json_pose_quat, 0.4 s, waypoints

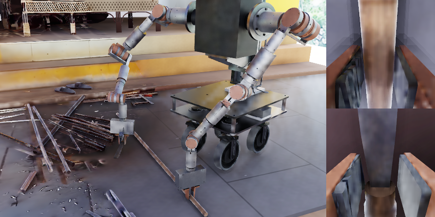R 466 -445 73, 6 -1 -100, 70 -72 5, 25. L 494 175 20, 0 0 -100, -95 30 0, 21. Base. Camera 1449 1070 947, -62 -71 -34, -75 66 0
{"right": {"position": [0.466, -0.445, 0.073], "rotation": [0.015, 0.926, 0.376, 0.027], "gripper": 0.025}, "left": {"position": [0.494, 0.175, 0.020], "rotation": [0.001, -0.593, 0.805, 0.002], "gripper": 0.021}, "base": [0.000, 0.000, 0.000]}

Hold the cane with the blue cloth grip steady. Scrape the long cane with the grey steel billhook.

{"right": {"position": [0.515, -0.356, 0.084], "rotation": [0.000, 0.915, 0.404, -0.003], "gripper": 0.000}, "left": {"position": [0.494, 0.175, 0.019], "rotation": [0.003, -0.593, 0.805, 0.002], "gripper": 0.000}, "base": [0.000, 0.000, 0.004]}
